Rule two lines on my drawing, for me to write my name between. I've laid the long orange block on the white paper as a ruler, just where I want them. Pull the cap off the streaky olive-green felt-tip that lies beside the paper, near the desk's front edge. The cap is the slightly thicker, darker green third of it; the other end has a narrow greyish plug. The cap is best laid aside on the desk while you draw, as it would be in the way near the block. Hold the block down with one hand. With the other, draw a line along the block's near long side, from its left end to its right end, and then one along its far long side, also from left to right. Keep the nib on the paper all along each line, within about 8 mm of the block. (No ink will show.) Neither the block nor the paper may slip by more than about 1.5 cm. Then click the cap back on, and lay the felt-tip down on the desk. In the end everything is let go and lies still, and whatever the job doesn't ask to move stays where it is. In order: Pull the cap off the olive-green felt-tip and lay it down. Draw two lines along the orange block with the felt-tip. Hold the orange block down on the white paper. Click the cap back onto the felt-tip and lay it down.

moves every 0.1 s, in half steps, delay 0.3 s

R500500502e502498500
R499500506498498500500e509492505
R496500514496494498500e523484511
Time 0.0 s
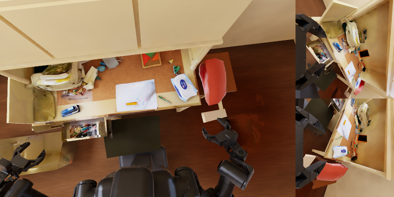C579 R588739262460557572586497551094e593745154 L348742229532559574592500460095e385747139

R495500520496492498500e532476516
R493502525494490497500e540468521
R490504531492486497500e549458529
R485504536491484495500e556450537
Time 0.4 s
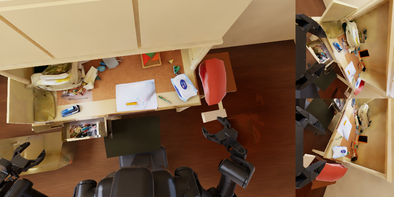C579 R587739265458558569584497554094e597741156 L348742229532559574592500460095e385747139

R483506540487484494500e559442546
R476510543485484494500e557434556
R474514547483484492500e554426564
R468518546481482491500e549422571
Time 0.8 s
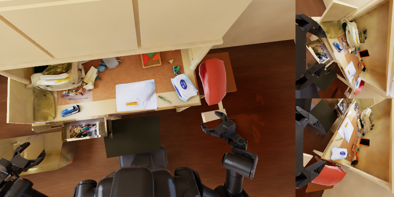C579 R584739272453564561578498563094e607732163 L348742229532559574592500460095e385747139

R464522548481482491500e542416580
R460528547479484491500e533414587
R456532547477484489500e522412596
R452536546477486487500e511412604
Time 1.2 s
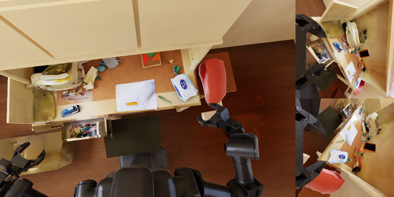C579 R577742282450573546570503572094e617716178 L348742229532559574592500460095e385747139

R450542542478488485500e496414608
R448546540476488483500e481418613
R445548537478490481500e467424617
R443552535480492481500e455432615
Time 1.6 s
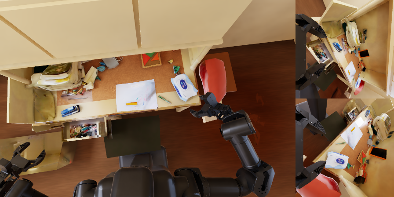C579 R567749291453583529562509578094e619699198 L348742229532559574592500460095e385747139

R448552532480492479500e441436609
R446550531483494478500e430444608
R442554527485494478500e420454601
R445556523487494478500e415464592
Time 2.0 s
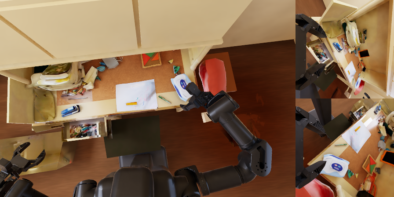C579 R555759298463592513559513580094e611685221 L348742229532559574592500460095e385747139

R447554519491494479500e411474583
R445552517493496479500e408480573
R448548513495496479500e407488565
R450544514497494479500e408494555
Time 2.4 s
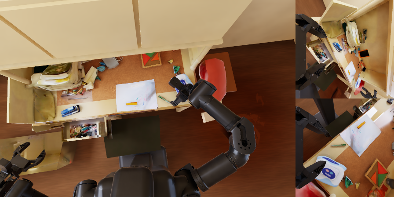C579 R543769302477597503557511582094e594677240 L348742229532559574592500460095e385747139

R452542510498496482500e413498545
R453538508500496486500e421502536
R461532507500496488500e430504527
R465526506502496488500e439504522
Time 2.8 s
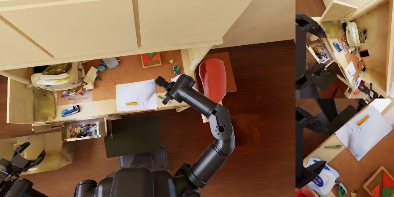C579 R532778305491600500555505583094e576674251 L348742229532559574592500460095e385747139

R471520504501498490500e452504516
R480516501501498494500e464504510
R490510503e481502506
R496504501e494502503
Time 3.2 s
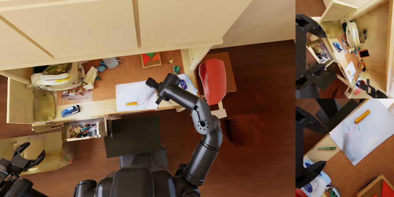C579 R524783305499600500553501585094e564675256 L348742229532559574592500460095e385747139

hold
hold
hold
hold
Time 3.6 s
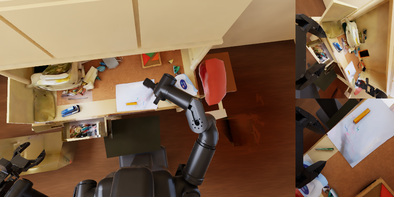C579 R523785305500600500553500585094e561675257 L348742229532559574592500460095e385747139

R502510502500500500460
R501518504500502500460
R501522504500502500460
R500520502500500500460
R502518502500500500468
R501516504500500500478
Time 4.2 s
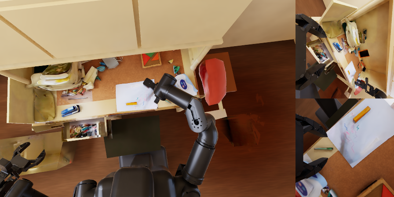C579 R523787306500600500554500584060e561677258 L348742229532559574592500460095e385747139

R501512504500500500488
R498510502
R498510502
R500512500
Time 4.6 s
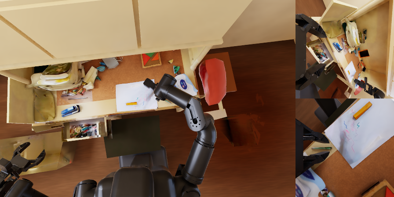C579 R523790307500600500554500584030e560679258 L348742229532559574592500460095e385747139

R500510500
R500510500
R500508502
R500508502
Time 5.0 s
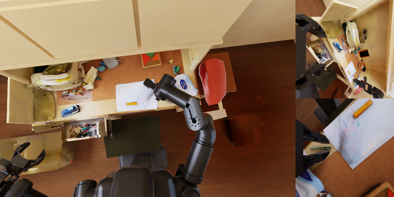C579 R523792307500600500554500584029e560680259 L348742229532559574592500460095e385747139

R500506502
R498506500
R498506500
R498508500
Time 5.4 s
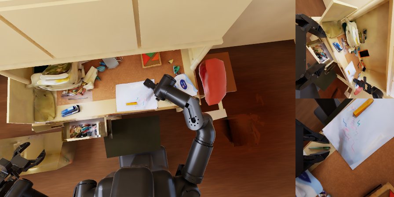C579 R523793307500600500554500584029e559681259 L348742229532559574592500460095e385747139

R500508500
R500508500
R500506502500502500500
R500506502
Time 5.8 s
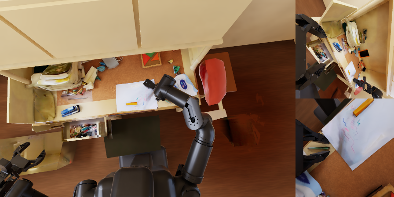C579 R523795307500600500554500584029e559682259 L348742229532559574592500460095e385747139

R500506500
R498506500
R498504500
hold
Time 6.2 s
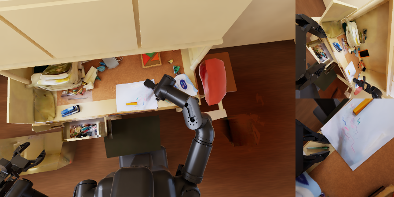C579 R524796307500600500555500584029e559682259 L348742229532559574592500460095e385747139

hold
hold
R500502500500500500472
R500504500500500500472
R500504500500500500479
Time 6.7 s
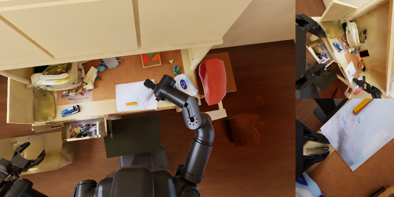C579 R523796307500600500555500584029e559683259 L348742229532559574592500460095e385747139

R500502500500500500489
R500502500500500500489
R500502500500500500489
hold
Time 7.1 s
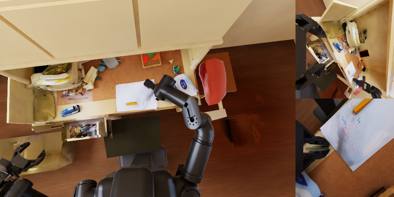C579 R523796307500600500555500584012e559682259 L348742229532559574592500460095e385747139

hold
R498490500500498500490
R498478500
R498478500500496500490
R498480500504484497490
R495482495507470495490
R491484493506462497490
R493490493507460495490
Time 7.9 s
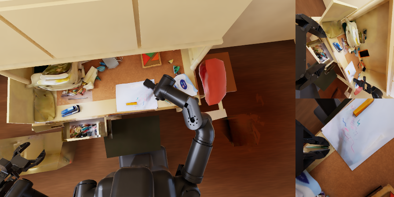C579 R523794307501600501550498586012e559680259 L348742229532559574592500460095e385747139

R493492491505462495490
R491492491505462495490
R491492495507460495490
R491492493507460495490
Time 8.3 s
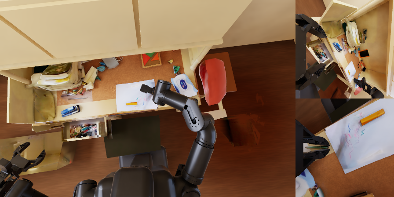C579 R521792306503600506524493597012e559676258 L348742229532559574592500460095e385747139

R493492491507460495490
R493492493507462495490
R493492493507462493490
R493492493507460493490
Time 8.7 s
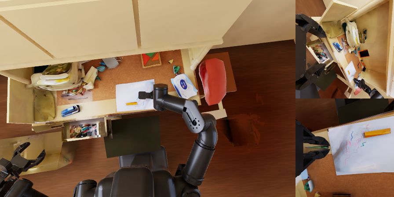C579 R519791306504599513495487599012e559673257 L348742229532559574592500460095e385747139

R493492493507460495490
R495492493507462495490
R495492493507462495490
R493492493507462493490
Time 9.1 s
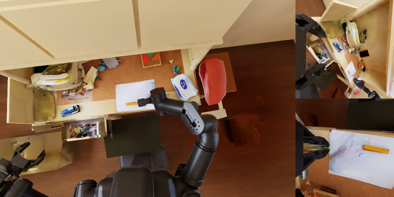C579 R517791305503598519467483593012e559669255 L348742229532559574592500460095e385747139

R495492493507462493490
R493492495507460495490
R497492496507462495490
R495492495507462493490
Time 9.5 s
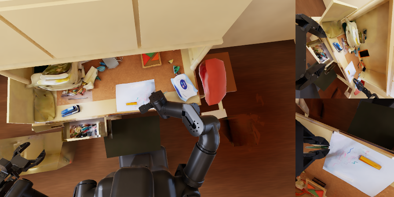C579 R515790303501597525441480578012e559665254 L348742229532559574592500460095e385747139

R492492497507462493490
R492492497509462495490e507490493
R494492497509462495490e511492493
R495492495507462495490
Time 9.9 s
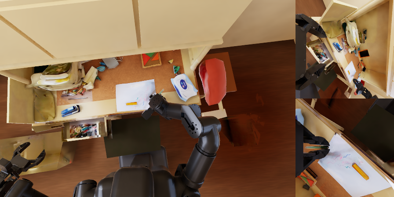C579 R513789302497596529421480558012e558662253 L348742229532559574592500460095e385747139

R494490499507462495490
R494490499507462495490
R494490499509462495490
R494488499509462495490e509492493
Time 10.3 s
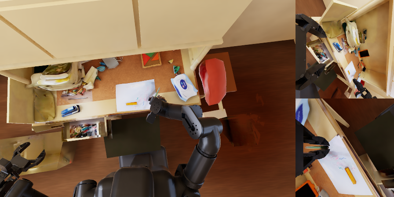C579 R512788301491594532407481531012e558660252 L348742229532559574592500460095e385747139

R494488497509462493490e513494494
R494488499509464495490
R492488499507462495490
R494488499507462495490
